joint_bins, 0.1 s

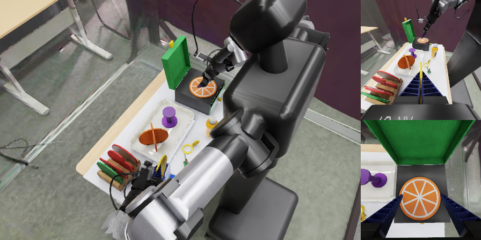R joints -11 -62 33 -130 -25 68 -35, 340 -261 144, 53 4 -85, 6 -100 0, 103. L joints -37 99 -92 -93 15 -66 64, 224 281 253, 22 -91 -34, -97 -23 1, 6. Camera -57 585 1182, 29 -47 -84, -85 -53 0

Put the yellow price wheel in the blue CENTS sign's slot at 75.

128 128 128 128 128 128 128 255 131 119 128 137 129 127 131 0
